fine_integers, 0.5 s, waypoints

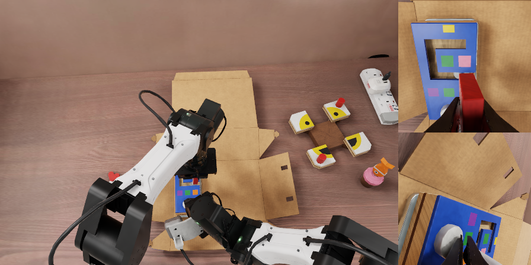R 269 82 61, 61 49 -62, 58 26 77, 0. L 330 62 101, 0 0 -100, -1 -100 0, 15. Camera 10 55 898, 49 -1 -87, -4 -100 -1
26946,8199,6117,13021,22255,11624,0,33037,6171,10104,-31386,105,-74,1520

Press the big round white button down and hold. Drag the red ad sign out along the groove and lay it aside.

26956,8210,6119,13021,22262,11603,0,32967,6031,9893,-31240,51,153,1383
